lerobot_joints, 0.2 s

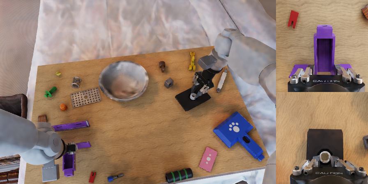R joints -141 -66 66 45 49 28 -67, 597 -258 134, -13 22 -97, 87 48 -1, 27. L joints 105 65 -31 -130 11 9 18, 344 262 129, 25 5 -97, -16 99 1, 42. Camera 86 -6 977, 53 0 -85, 0 -100 0
{"right_j1.pos": -141.2, "right_j2.pos": -65.7, "right_j3.pos": 66.2, "right_j4.pos": 45.4, "right_j5.pos": 48.6, "right_j6.pos": 27.5, "right_j7.pos": -67.1, "right_grip.pos": 27, "left_j1.pos": 104.8, "left_j2.pos": 65.4, "left_j3.pos": -31.4, "left_j4.pos": -130.1, "left_j5.pos": 11.4, "left_j6.pos": 8.8, "left_j7.pos": 17.7, "left_grip.pos": 42}

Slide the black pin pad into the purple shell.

{"right_j1.pos": -138.3, "right_j2.pos": -65.7, "right_j3.pos": 66.5, "right_j4.pos": 50.8, "right_j5.pos": 49.5, "right_j6.pos": 22.2, "right_j7.pos": -65.9, "right_grip.pos": 13, "left_j1.pos": 104.6, "left_j2.pos": 67.6, "left_j3.pos": -37.6, "left_j4.pos": -129.3, "left_j5.pos": 4.9, "left_j6.pos": 8.6, "left_j7.pos": 21.0, "left_grip.pos": 28}
